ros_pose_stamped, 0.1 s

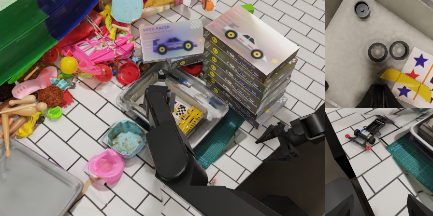R 263 -78 108, 41 71 -57, 87 -50 0, 59. L 622 14 27, 21 -24 -95, -75 -66 0, 11. Camera 122 459 1151, 38 -34 -86, -67 -74 0
right_pose: {position: {x: 0.2631, y: -0.0781, z: 0.1082}, orientation: {x: -0.768, y: -0.443, z: -0.401, w: 0.231}}
right_gripper: {position: 0.0593}
left_pose: {position: {x: 0.6223, y: 0.0140, z: 0.0266}, orientation: {x: 0.898, y: -0.409, z: 0.146, w: 0.066}}
left_gripper: {position: 0.0106}

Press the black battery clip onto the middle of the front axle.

right_pose: {position: {x: 0.2634, y: -0.0779, z: 0.1084}, orientation: {x: -0.768, y: -0.443, z: -0.401, w: 0.231}}
right_gripper: {position: 0.0601}
left_pose: {position: {x: 0.6247, y: 0.0183, z: 0.0712}, orientation: {x: 0.895, y: -0.409, z: 0.162, w: 0.071}}
left_gripper: {position: 0.0000}
